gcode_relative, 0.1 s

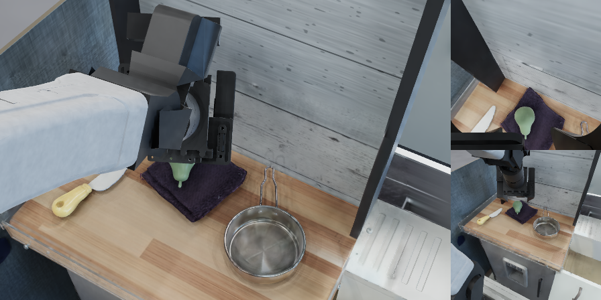R 347 69 80, 62 31 -72, 44 -90 -2, 74. Camera 0 -193 621, 54 31 -78, 50 -87 0

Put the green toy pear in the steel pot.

G91 G1 X2.3 Y0.9 Z-5.6 A-0.1 B0.2 C0.1 S74.0
